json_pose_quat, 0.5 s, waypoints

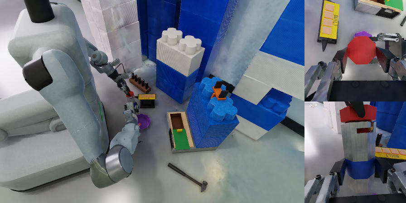R 253 33 160, 24 91 -33, 97 -22 11, 52. L 253 64 232, 42 -42 -80, -24 -91 34, 51. Camera 160 -642 1022, 21 58 -79, 94 -35 0
{"right": {"position": [0.253, 0.033, 0.160], "rotation": [0.326, -0.616, -0.533, -0.480], "gripper": 0.052}, "left": {"position": [0.253, 0.064, 0.232], "rotation": [0.202, 0.946, -0.078, 0.241], "gripper": 0.051}}

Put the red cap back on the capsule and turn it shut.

{"right": {"position": [0.253, 0.032, 0.159], "rotation": [0.325, -0.617, -0.534, -0.479], "gripper": 0.012}, "left": {"position": [0.253, 0.063, 0.229], "rotation": [0.244, 0.865, -0.340, 0.277], "gripper": 0.008}}
